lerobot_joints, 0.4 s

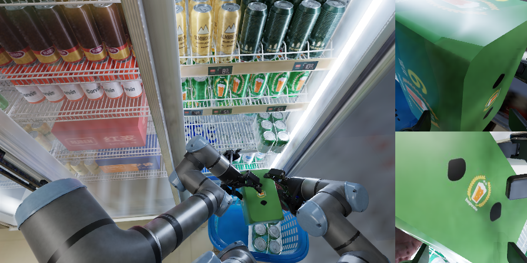R joints 32 -111 133 -104 -53 160, 400 -294 103, 46 41 -79, 50 61 61, 88. L joints 48 -76 117 -148 -141 -40, 354 -209 100, -38 -70 -60, 0 -65 76, 88. Camera 73 2 890, 60 0 -80, -1 -100 0
{"right_j1.pos": 32.0, "right_j2.pos": -110.9, "right_j3.pos": 132.8, "right_j4.pos": -104.4, "right_j5.pos": -52.7, "right_j6.pos": 160.0, "right_grip.pos": 100, "left_j1.pos": 48.1, "left_j2.pos": -75.7, "left_j3.pos": 117.0, "left_j4.pos": -148.4, "left_j5.pos": -141.0, "left_j6.pos": -39.9, "left_grip.pos": 100}

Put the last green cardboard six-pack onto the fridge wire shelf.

{"right_j1.pos": 35.5, "right_j2.pos": -111.0, "right_j3.pos": 131.1, "right_j4.pos": -109.8, "right_j5.pos": -48.2, "right_j6.pos": 164.1, "right_grip.pos": 100, "left_j1.pos": 48.1, "left_j2.pos": -78.3, "left_j3.pos": 112.3, "left_j4.pos": -147.2, "left_j5.pos": -134.6, "left_j6.pos": -48.7, "left_grip.pos": 100}
